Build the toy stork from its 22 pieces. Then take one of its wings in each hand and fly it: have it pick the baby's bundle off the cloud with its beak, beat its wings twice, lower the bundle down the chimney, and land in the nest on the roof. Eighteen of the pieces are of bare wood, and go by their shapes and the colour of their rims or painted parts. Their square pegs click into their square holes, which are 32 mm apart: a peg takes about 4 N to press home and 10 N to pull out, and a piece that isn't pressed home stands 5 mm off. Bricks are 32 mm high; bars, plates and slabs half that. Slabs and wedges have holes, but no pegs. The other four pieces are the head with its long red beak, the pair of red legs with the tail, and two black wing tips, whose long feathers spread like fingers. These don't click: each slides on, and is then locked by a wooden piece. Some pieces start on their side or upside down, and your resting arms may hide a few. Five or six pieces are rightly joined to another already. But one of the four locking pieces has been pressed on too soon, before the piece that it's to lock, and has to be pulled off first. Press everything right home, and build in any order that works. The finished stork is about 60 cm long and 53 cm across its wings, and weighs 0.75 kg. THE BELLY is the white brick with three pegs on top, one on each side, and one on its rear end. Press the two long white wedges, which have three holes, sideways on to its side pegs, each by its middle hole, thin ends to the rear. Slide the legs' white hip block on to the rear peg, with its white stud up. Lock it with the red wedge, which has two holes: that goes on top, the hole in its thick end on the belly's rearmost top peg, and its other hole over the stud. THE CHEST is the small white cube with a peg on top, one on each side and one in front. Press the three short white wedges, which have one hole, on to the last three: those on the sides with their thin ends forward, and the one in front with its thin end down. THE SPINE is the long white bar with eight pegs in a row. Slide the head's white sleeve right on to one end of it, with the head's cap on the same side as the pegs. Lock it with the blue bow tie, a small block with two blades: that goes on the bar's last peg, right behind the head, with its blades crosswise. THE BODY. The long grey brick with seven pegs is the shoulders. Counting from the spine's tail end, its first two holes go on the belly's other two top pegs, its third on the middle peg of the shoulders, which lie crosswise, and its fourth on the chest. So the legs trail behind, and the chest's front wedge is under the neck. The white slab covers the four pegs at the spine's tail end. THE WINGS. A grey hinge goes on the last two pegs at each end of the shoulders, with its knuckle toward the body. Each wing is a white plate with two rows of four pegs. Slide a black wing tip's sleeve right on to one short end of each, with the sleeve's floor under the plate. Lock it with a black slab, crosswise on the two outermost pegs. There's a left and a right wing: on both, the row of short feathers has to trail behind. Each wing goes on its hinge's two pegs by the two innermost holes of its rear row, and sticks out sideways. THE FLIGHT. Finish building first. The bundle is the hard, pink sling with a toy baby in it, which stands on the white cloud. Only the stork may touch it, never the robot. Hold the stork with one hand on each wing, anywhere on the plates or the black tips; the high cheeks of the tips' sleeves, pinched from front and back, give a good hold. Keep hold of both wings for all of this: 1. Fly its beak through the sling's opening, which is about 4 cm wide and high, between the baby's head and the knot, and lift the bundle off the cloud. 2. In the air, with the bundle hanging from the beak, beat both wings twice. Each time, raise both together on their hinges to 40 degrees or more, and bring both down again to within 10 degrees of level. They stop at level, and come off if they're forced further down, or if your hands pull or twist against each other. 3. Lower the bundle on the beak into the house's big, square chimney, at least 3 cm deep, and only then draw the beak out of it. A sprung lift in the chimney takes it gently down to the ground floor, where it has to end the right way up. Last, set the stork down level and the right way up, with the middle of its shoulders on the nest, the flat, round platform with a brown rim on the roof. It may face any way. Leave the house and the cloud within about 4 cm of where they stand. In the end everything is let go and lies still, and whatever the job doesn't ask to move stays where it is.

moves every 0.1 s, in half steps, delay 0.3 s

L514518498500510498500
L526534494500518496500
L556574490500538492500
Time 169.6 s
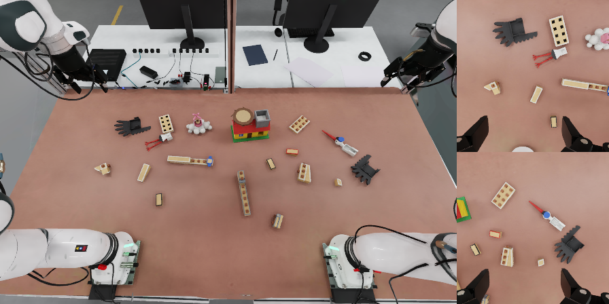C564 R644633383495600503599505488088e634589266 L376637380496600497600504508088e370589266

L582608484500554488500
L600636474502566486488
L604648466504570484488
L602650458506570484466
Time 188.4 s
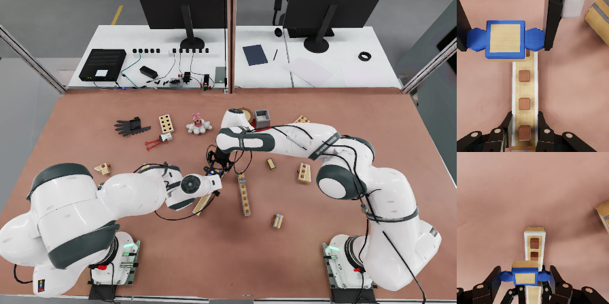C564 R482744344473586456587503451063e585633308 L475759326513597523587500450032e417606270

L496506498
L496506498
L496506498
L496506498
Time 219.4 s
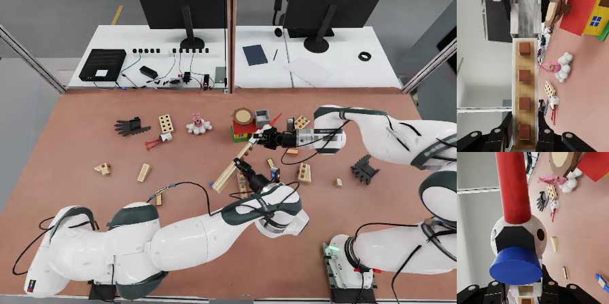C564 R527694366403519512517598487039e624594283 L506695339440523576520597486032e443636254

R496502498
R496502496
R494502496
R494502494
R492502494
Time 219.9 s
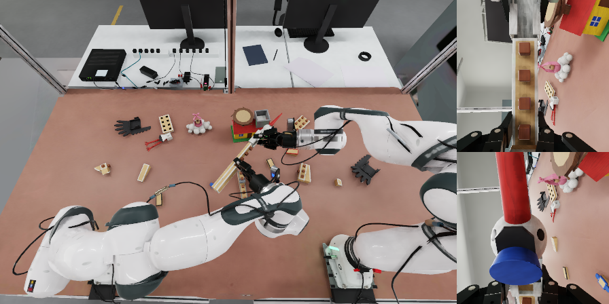C564 R527693366403519512517598487039e624594282 L506695339440523576520597486032e443635254

R492500492
R490500492
R490500490
R488500488
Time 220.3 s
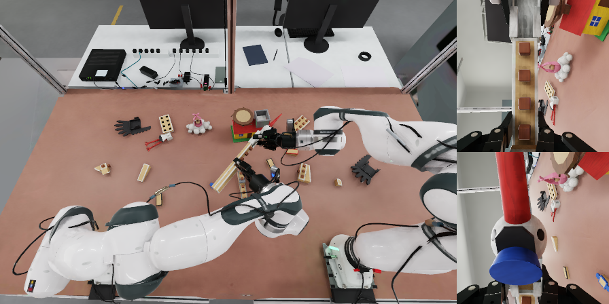C564 R526693365402518512517598487039e624594282 L506695339440523576520597486032e443635254

R488502486
R486502482
R482500478
R478500474
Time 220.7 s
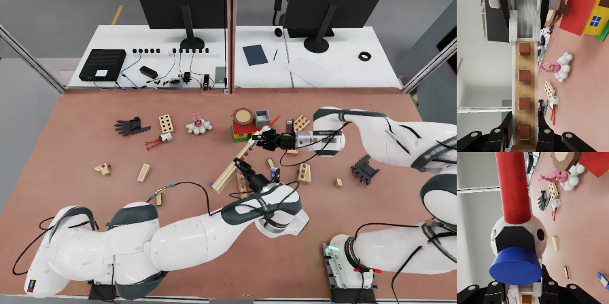C564 R525693364402518513516598487039e624593282 L506695339440523576520597486032e443635254

R478500474
R478500476
R478500476
R478500476
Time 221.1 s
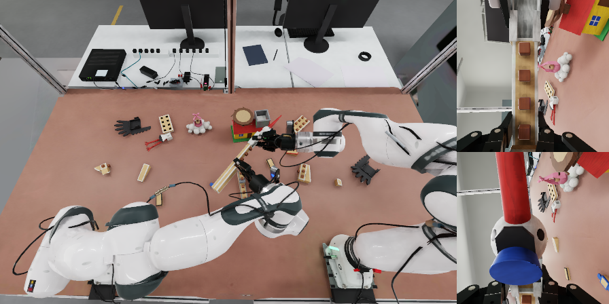C564 R525694364403518514516598487039e624593281 L506695339440523576520597486032e443635254

R478500476
R478500476
R480500476 L504500502
R482500478 L506500504
R484502478 L506500506
R484502480 L506500506
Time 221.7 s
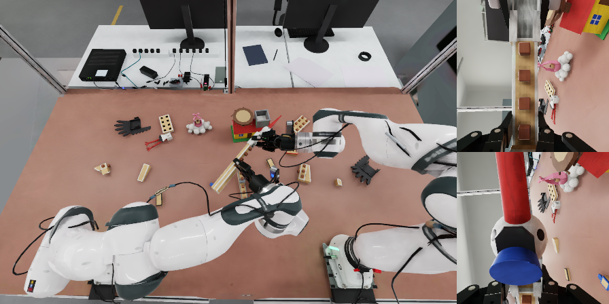C564 R525693364403518515516598487039e623593281 L506695338439523576520597486032e443635254

R484502480 L506500506
R484502480 L506500506
R484502480 L506500506
R484502480 L506500506
R484502480 L506500506
R484502480 L506500506
R484502480 L506500506
R484502480 L506500506
R498502496 L506500506
R508502510 L506500506
R514502520 L506500506
R520502528 L506500506
R524500534 L506500504
R526502536
R526502536
R524504534 L498500494
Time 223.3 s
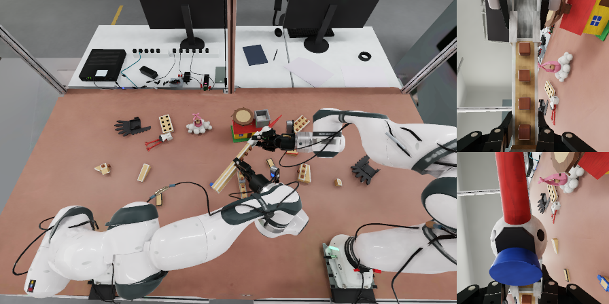C564 R525693364403519515517598488039e623593280 L506695339440523577520597486032e443635254

R522504534 L496500492
R518506530 L496502492
R514506524 L496502492
R514506524 L496502492
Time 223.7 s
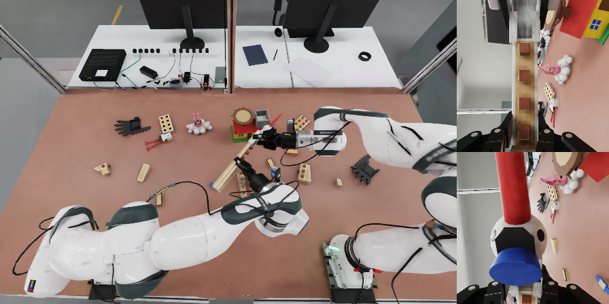C564 R526693365403519514518598489039e624593281 L507695340441523577520597487032e443635254

R512506522 L496502492
R510506518 L496502492
R510506518 L496502494
R510508518 L498504496
R510508520 L498504498
R510508520
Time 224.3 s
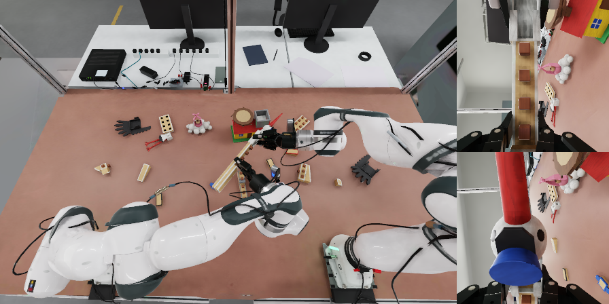C564 R526693365403519514518598489039e624593281 L507694339440523577520597487032e443635254

R510508520
R510508520
R510508520
R510506518
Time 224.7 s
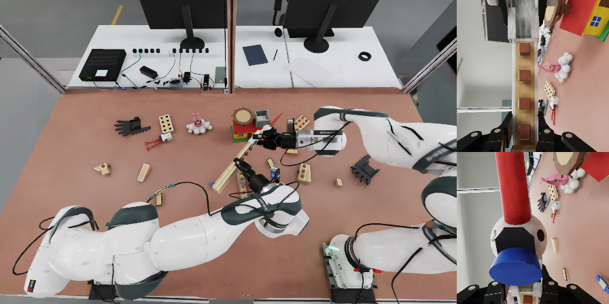C564 R526693365403519514517598489039e624593281 L506695339440523576520597486032e443635254

R508504514
R504502508
hold
R498496496
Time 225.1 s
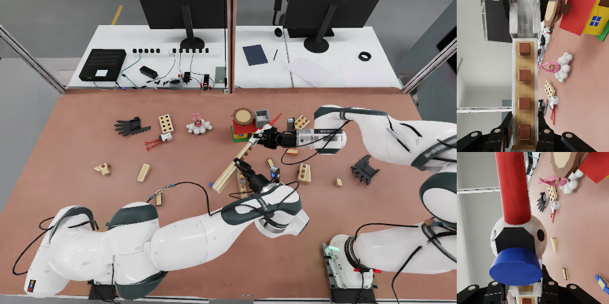C564 R527693367403519513517598488039e624594283 L506695339440523576520597486032e443635254

R498496494
R498496494
R498496494
R498496494
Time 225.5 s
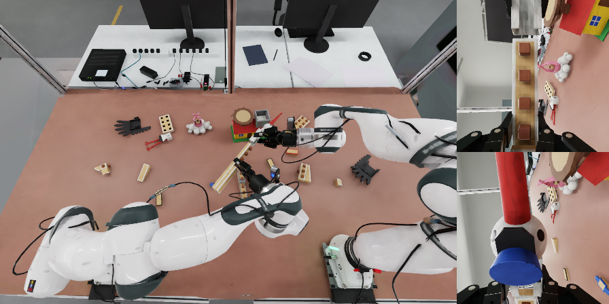C564 R527694368402518512516598487039e625595285 L506695339440523576520597486032e443635254

R498496494
R498496494
R500496494
R500498496
R502500496
R502502496
R502504496
R504504496
R502504498
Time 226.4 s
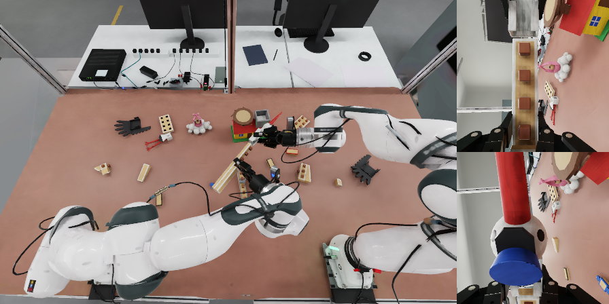C564 R527693368402518512516598487039e624594284 L506695339440523576520597486032e443635254

hold
hold
hold
hold
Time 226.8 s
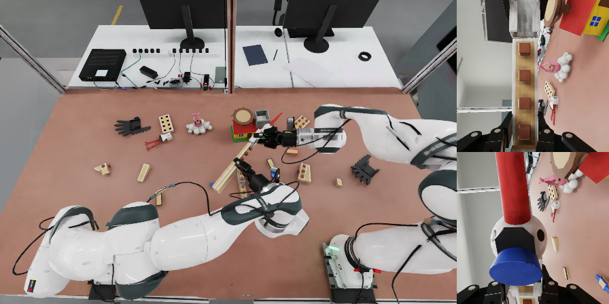C564 R527693367402518512517598487039e624594284 L506695339440523576520597486032e443635254

R500500502
R496500500500498502490
R496500500
R496500498
R496500498
R494500498
R494500498
R494500498
R496500498
R496500498
R496500498
R496500498
R496500498
R496500498
R496502498
R496502496
R496502496
R494502496
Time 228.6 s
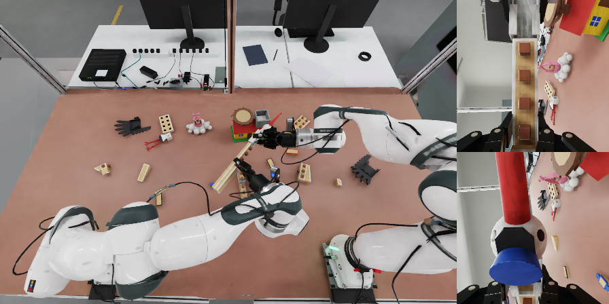C564 R526693366402518511517598487039e624594283 L506695339440523576520597486032e443635254

R494502494
R494502494
R492502494
R492500494
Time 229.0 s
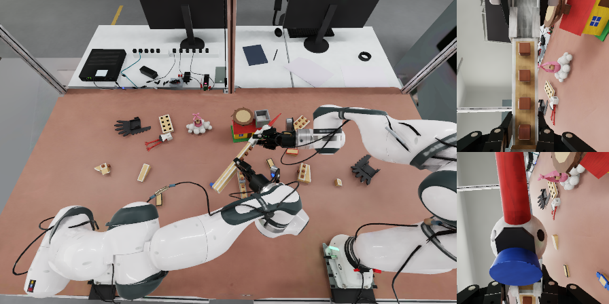C564 R526693365402518510517598487039e624594283 L506695339440523576520597486032e443635254

R490500492
R490500488
R486500484
R482500480
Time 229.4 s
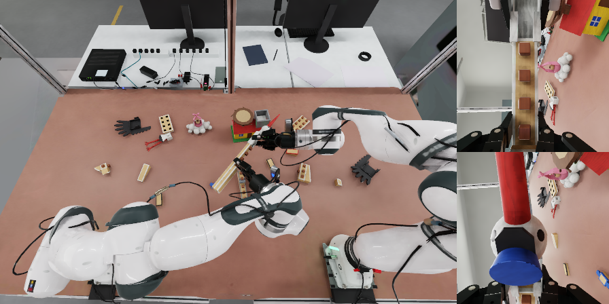C564 R525694364402518510517598487039e624594283 L506695339440523576520597486032e443635254

R480500476
R482500478 L504500502
R484500480 L504500504
R486498484 L504500504
R492498490 L504498504
R500498498504504498490 L504498504
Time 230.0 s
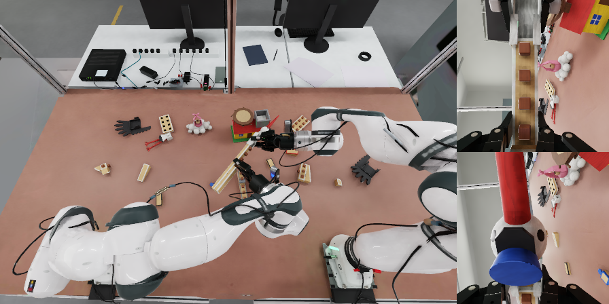C564 R524694363402517509516598486039e624594283 L506695338439523576519597486032e443636254

L504498504
L504498504
L504500504
L502500504
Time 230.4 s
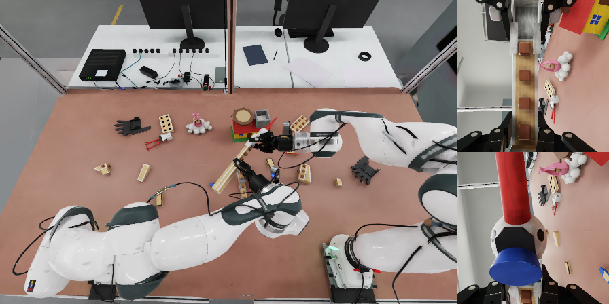C564 R522694361402517510516598486039e623594282 L506695338439523576520597486032e443636254

L502500504
hold
hold
hold
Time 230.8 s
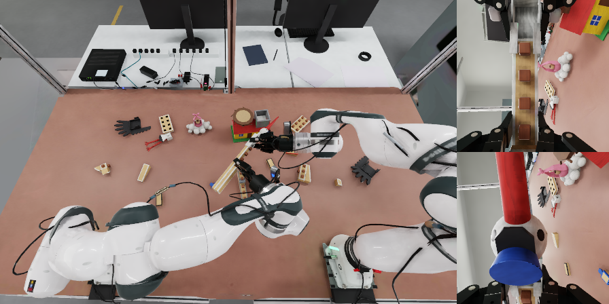C564 R523694361402518511517598487039e623593281 L506695339439523576520597486032e443636254

hold
R490500488
R482500476
R474500466
R468500454
R462500444498494502490
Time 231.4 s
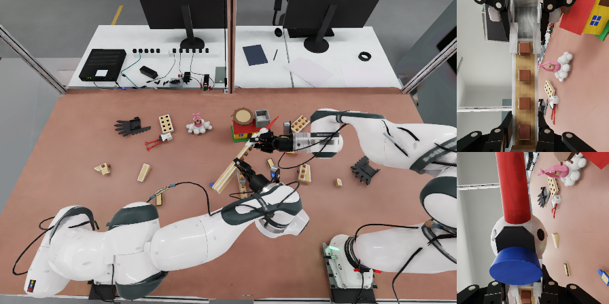C564 R523694361402518512516598488039e623593281 L506695339439523576520597486032e443636254

R454500432498492502490
R448500424498488502490 L506500502
R446502416496486502490 L510500506
R444500414496484502490 L512500510
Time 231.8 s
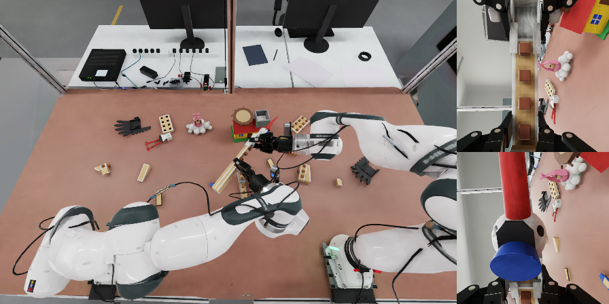C564 R522694361403518515516598488039e622593280 L506695339439523576519597486032e443636254

R450500420496486502490 L512498512
R470496448496490502490 L506494510
R490494474 L504494508502502500490
R492494474496494502490 L506494508
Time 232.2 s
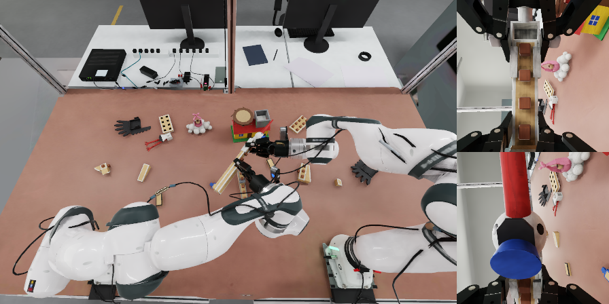C564 R516695354402517512516598489039e621593279 L507695339440524576520597486032e443636254

R492494474496494502490 L506494508
R492494476496494502490 L506494508
R492494476496494502490 L506494508
R494494480 L504494504
R498494486496496502490 L500494502502500502490
R502494490498498502490 L498496498
R502494492 L498496498
R502494492 L498496498
R502494492 L498496498
R502494492 L498496498
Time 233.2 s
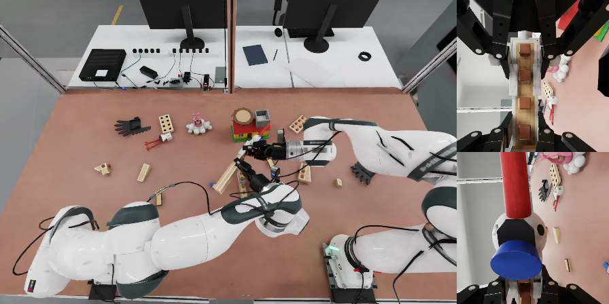C564 R515695352402517511516598489039e620593278 L507695339440524576521597485032e443636254

R502494492 L498496498
R502494492 L498496498
R502494492 L498496498
R502494492 L496496498
R500494494 L496496500
R500496494 L496498500
R500498496 L496498502
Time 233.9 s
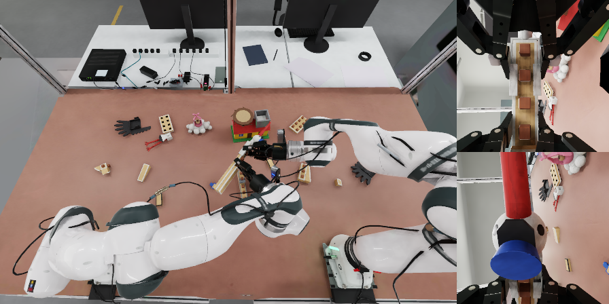C564 R515694352402517511516598490039e621592278 L507695339440524576521597486032e443636254

L496500502
L496502502
L496502502
L496502502
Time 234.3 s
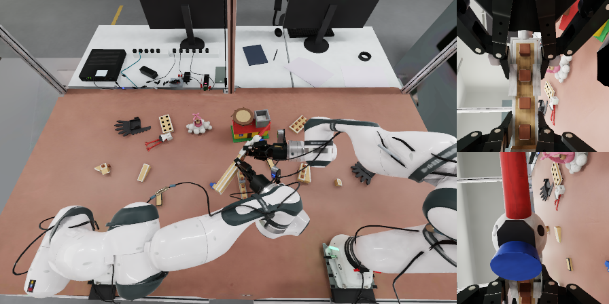C564 R515694351402516511515598489039e621592277 L507695339440523577520597486032e443636254

L496502502
R500502498498500498518 L496502502
R500502498498500498518 L496502502
R500502498500500498518 L496502502
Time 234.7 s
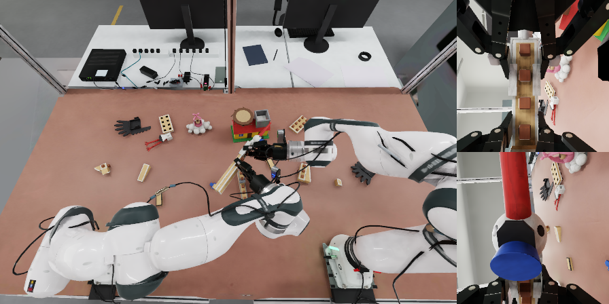C564 R515694351402516511515598489039e621592277 L507695339440523576520597486032e443636254

R502502502500500498512 L498504500
R506502516 L502502490
R508500524 L506500484
R508502524 L508500482
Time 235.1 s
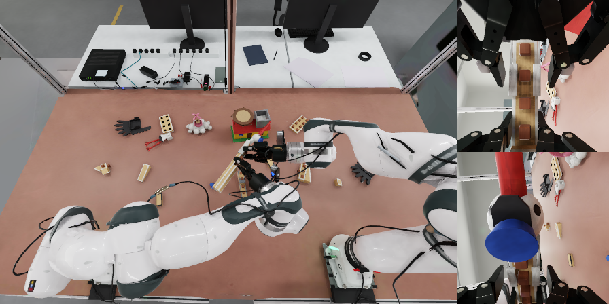C564 R514694349402516509515598487057e620592277 L506694340439522576519597487032e443636254

R506504522 L506498486
R504504518 L502498490
R500504514 L498498496
R496504508
